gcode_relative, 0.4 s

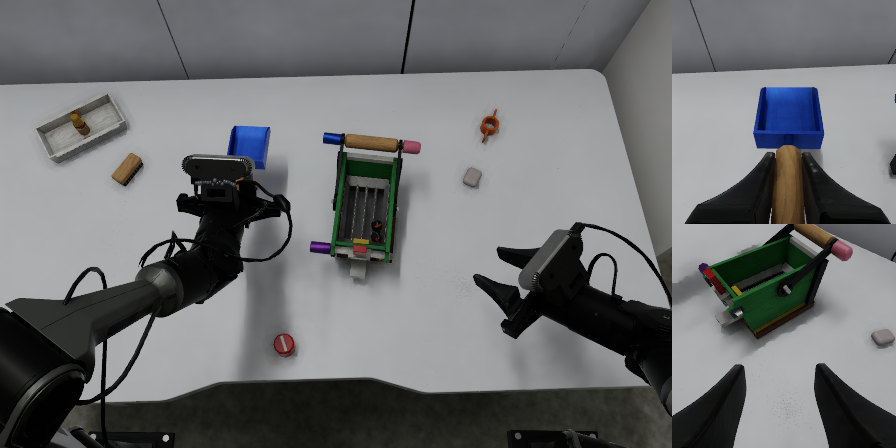R 247 -210 152, 58 63 -52, 73 -68 0, 46. L 399 149 131, 85 -7 -52, -7 -100 2, 18. Camera 9 2 853, 40 0 -92, -1 -100 -1

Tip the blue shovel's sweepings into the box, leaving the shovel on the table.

T1 G91 G1 X0.0 Y0.0 Z0.0 A0.0 B0.0 C0.0 S46.5
T2 G91 G1 X-0.6 Y5.3 Z-50.6 A0.4 B-0.3 C1.9 S0.0
